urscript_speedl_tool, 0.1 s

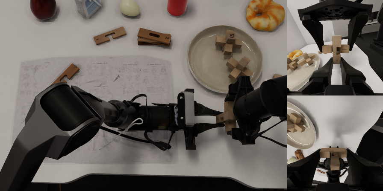R 213 741 243, -15 98 13, 0 13 -99, 69. L 188 780 247, 99 16 3, 0 16 -99, 19. Camera 859, 1 93 37, 100 -1 0

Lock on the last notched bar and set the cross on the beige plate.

speedl(in_tool([-0.001, -0.004, 0.000, 0.00, 0.00, 0.00]), a=5) # right
rq_move(111) # right
speedl(in_tool([0.000, 0.000, 0.000, 0.00, 0.00, 0.00]), a=5) # left
rq_move(240) # left
